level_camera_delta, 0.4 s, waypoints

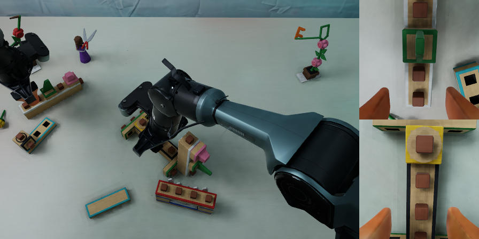R -27 644 305, -10 99 9, 68 1 74, 53. L -354 629 417, 1 100 3, 63 1 -78, 53. Camera 706, 2 88 48, 100 -2 0

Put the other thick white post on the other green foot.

R500500500500500500501 L499515495498501502501
